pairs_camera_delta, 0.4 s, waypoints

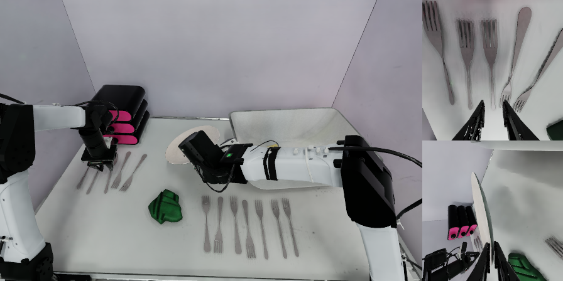R -32 53 721, -21 -12 97, 44 87 20, 5. L -377 100 823, -5 70 71, 100 -3 9, 27. Camera 677, 2 -75 -66

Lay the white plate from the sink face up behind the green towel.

R: position x=-62 y=+32 z=+53 rotation rx=-1.8 ry=-15.3 rz=+4.7 grip=-5 | L: position x=-2 y=-8 z=-6 rotation rx=-0.2 ry=-0.4 rz=-1.4 grip=-1
